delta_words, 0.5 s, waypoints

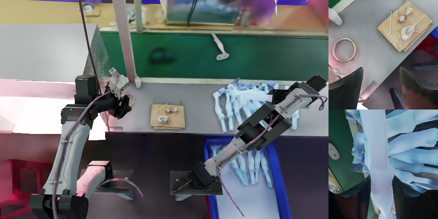R 518 758 482, 14 84 53, -8 54 -84, 32. L -142 668 388, 60 56 57, 70 -2 -72, 56. Camera 885, 2 88 48, 100 -2 0

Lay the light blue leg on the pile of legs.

R right 19 down 6 away 5 tipaway 1 tipleft 1 close 32 L right 0 close 1
